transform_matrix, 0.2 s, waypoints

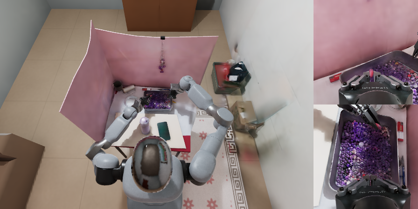R 625 -98 80, 12 40 -91, 98 9 17, 3. L 641 47 79, 77 -48 -42, -54 -84 -4, 11. Camera -84 -18 1294, 47 1 -88, 2 -100 0
right matrix: -0.151 0.981 0.124 0.625 0.912 0.089 0.401 -0.098 0.382 0.173 -0.908 0.080; gripper: 0.003
left matrix: 0.336 -0.540 0.772 0.641 -0.260 -0.841 -0.475 0.047 0.905 -0.041 -0.423 0.079; gripper: 0.011

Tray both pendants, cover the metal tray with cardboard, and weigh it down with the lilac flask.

right matrix: -0.113 0.986 0.123 0.624 0.919 0.056 0.389 -0.108 0.377 0.157 -0.913 0.078; gripper: 0.033
left matrix: 0.335 -0.540 0.772 0.651 -0.259 -0.841 -0.476 0.037 0.906 -0.041 -0.422 0.068; gripper: 0.000
